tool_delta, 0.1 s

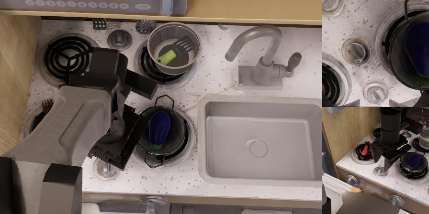R -104 759 229, 3 99 11, 90 2 -44, 53. Camera 798, 0 91 41, 100 0 0

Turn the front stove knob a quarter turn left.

R497502517498499502502
